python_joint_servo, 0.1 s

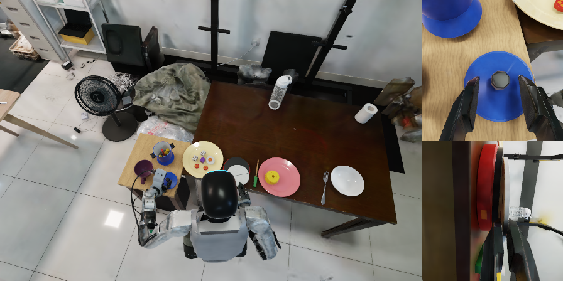R joints 20 -18 26 -5 -78 18 -28, 216 -137 36, 99 7 -10, 10 1 100, 5. L joints 3 44 10 -5 -24 25 -35, 266 244 37, 71 -37 -60, -46 -89 1, 43. Camera -149 32 1163, 49 -3 -87, -6 -100 0
right.servo_j([0.341, -0.315, 0.453, -0.091, -1.360, 0.319, -0.497])
right.gripper.move(0.005)
left.servo_j([0.061, 0.763, 0.167, -0.079, -0.426, 0.433, -0.609])
left.gripper.move(0.043)

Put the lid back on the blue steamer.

right.gripper.move(0.000)
left.servo_j([0.039, 0.755, 0.138, -0.055, -0.406, 0.423, -0.605])
left.gripper.move(0.000)
